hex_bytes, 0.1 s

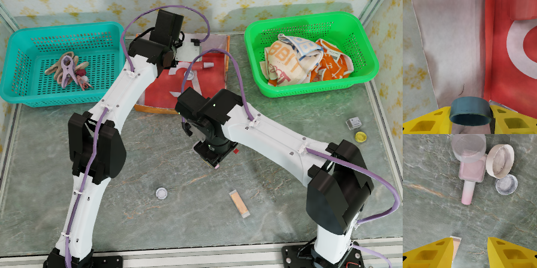R 36 749 266, 3 100 2, 70 -4 72, 29. L -102 735 596, 0 72 69, -2 69 -72, 30. Camera 858, -1 92 39, 100 1 0

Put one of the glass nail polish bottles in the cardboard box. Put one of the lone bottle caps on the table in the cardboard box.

8077FE8318097F981BAFE7FE8858847D97FA7EDBC2
